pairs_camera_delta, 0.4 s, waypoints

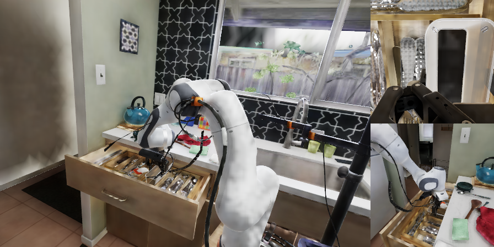R -172 297 1088, -11 95 29, -91 -21 35, 76. Camera 490, 11 -95 -28

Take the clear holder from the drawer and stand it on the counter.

position x=+1 y=-27 z=-14 rotation rx=-8.3 ry=-2.0 rz=+2.8 grip=-40
